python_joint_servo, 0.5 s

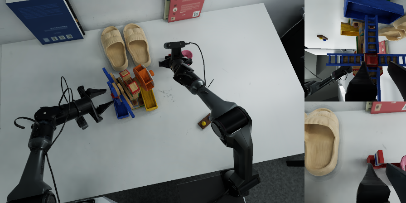R joints 17 127 -93 -43 22 58, 565 -174 68, 69 -7 -72, -9 -100 0, 31. L joints 1 97 -65 -70 57 -71, 386 129 191, 35 -79 -50, 93 37 6, 47. Camera 118 13 930, 29 -6 -96, -19 -98 0
right.servo_j([0.303, 2.225, -1.630, -0.743, 0.387, 1.004])
right.gripper.move(0.031)
left.servo_j([0.019, 1.686, -1.137, -1.228, 0.991, -1.246])
left.gripper.move(0.047)

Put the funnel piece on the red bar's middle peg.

right.servo_j([0.288, 2.266, -1.657, -0.807, 0.359, 1.066])
right.gripper.move(0.000)
